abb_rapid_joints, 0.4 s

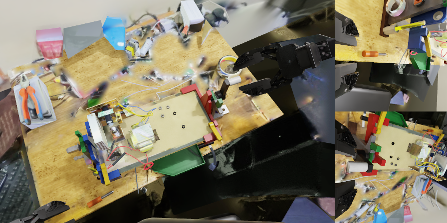R joints -80 -76 92 -90 -33 -24 53, 471 -250 235, 19 75 -64, 89 14 43, 46. L joints 96 82 41 -102 36 -32 -31, 227 306 55, 27 -76 -59, -94 -33 0, 31. Camera 157 24 823, 40 -9 -91, -21 -98 0
T_ROB_R: MoveAbsJ [-79.7,-76.1,92.3,-90.4,-33.0,-24.5,52.8], vmax, fine, tool0;
T_ROB_R: g_MoveTo 45.9;
T_ROB_L: MoveAbsJ [96.4,82.0,40.9,-101.8,36.2,-31.9,-31.1], vmax, fine, tool0;
T_ROB_L: g_MoveTo 31.3;

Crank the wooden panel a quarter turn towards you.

T_ROB_R: MoveAbsJ [-79.4,-74.9,92.6,-91.2,-31.9,-23.0,51.4], vmax, fine, tool0;
T_ROB_R: g_MoveTo 0.2;
T_ROB_L: g_MoveTo 31.2;
